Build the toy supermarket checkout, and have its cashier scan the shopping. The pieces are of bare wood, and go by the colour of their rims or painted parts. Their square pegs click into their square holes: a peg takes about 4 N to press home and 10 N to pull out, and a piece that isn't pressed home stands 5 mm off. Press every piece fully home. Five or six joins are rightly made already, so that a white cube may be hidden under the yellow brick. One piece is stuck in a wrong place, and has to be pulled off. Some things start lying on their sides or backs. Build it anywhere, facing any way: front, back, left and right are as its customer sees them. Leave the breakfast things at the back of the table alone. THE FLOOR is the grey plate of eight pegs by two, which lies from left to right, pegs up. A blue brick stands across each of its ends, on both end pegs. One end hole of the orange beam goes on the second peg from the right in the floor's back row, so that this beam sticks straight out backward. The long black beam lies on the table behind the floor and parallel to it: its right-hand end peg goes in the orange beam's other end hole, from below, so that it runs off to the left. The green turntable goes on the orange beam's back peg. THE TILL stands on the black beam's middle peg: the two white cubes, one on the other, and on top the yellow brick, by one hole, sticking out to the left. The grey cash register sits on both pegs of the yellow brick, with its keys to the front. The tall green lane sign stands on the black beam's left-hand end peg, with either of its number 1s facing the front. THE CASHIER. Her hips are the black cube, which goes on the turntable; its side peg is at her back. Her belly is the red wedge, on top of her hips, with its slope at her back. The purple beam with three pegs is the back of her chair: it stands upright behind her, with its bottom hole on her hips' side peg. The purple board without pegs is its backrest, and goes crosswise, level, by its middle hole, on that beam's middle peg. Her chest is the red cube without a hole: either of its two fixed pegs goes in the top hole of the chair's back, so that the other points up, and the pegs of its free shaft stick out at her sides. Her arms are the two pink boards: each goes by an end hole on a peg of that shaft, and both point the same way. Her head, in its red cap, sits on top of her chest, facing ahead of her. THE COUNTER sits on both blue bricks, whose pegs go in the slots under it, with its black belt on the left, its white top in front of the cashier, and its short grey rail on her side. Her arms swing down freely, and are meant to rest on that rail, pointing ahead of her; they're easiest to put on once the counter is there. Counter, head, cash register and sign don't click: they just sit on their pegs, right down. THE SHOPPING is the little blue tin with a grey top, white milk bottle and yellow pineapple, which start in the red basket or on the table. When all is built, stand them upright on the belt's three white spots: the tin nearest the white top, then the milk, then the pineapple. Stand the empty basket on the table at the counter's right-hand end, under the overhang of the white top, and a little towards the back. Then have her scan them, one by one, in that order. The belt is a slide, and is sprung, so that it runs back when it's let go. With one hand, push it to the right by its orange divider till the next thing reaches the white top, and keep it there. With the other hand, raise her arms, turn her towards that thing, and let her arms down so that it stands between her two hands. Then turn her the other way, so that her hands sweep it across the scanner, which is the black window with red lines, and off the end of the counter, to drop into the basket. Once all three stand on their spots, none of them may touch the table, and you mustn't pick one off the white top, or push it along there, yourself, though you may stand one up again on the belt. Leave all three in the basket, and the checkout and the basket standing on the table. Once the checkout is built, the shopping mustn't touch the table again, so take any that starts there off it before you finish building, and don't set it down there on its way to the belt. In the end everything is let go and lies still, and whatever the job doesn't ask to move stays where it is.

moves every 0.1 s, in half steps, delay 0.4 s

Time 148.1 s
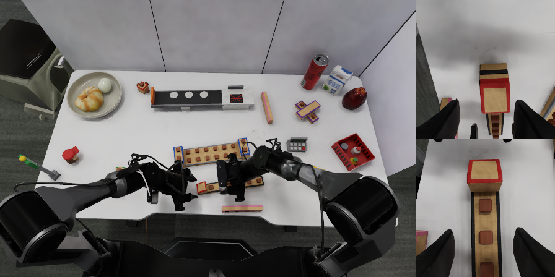C565 R508704304451587494488500599048 L486699302547588506490499599045

L506494506
L506494504
L506496504
L504498502
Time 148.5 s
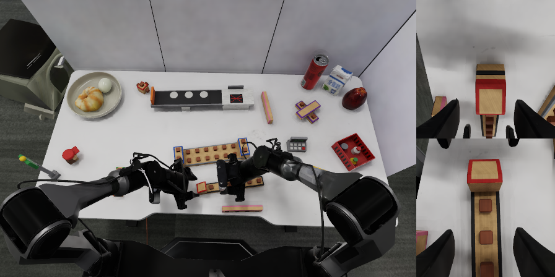C565 R508704304451587494488500599048 L486699303547588506485501599045

hold
hold
hold
R492514502 L512514499
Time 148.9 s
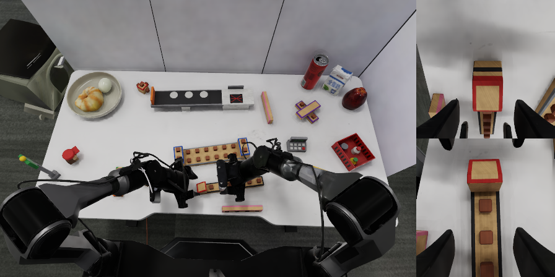C565 R508704304451587494488500599048 L487699304548588507485500599045

R486526503 L520524501
R484532505 L522526503500502498500
R484528507 L518524505
R485524509 L516520503
R487520509 L514516503
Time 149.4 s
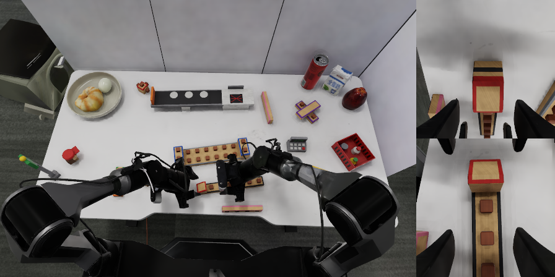C565 R508704304451587493488500599048 L487699304547588507485501599045

R489518509 L512514503
R491512509 L510510503
R491512509 L508510502
R491512511 L510512501
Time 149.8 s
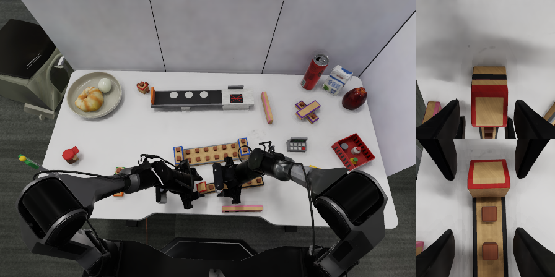C565 R505709303452587492487502599048 L490704304548588506486501599045

R491512511 L508510502
R493508510 L506506502
R495504512 L504502502
R495500512
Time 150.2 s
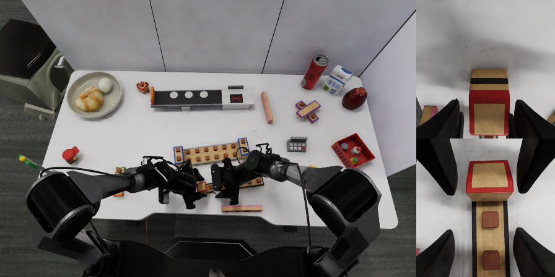C565 R504711303452587492487502599048 L492707304548588506486501599045

R497500512
R497500512504500500460 L502498500500500500460
R497500512504500500460 L500498500500500500460
R498500508504500500467 L500500502500500500470
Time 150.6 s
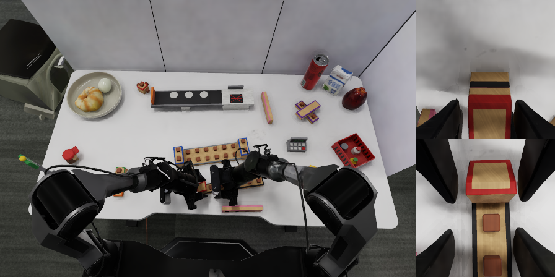C565 R503713302452587492487502599048 L493708304548588506486501599045

R498502504502500500470 L500500502500500500470
R498502504502500500470 L500498502500500500470
R498500504502500500470
hold
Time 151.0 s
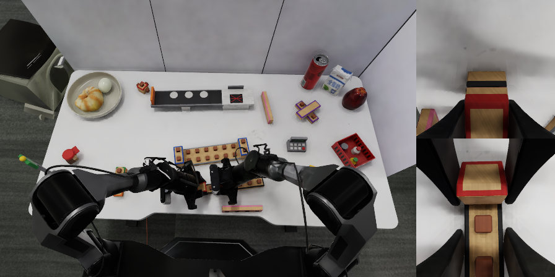C565 R503713303452587493487501599031 L493708304548588506486501599031

hold
hold
hold
R504508496498498498490
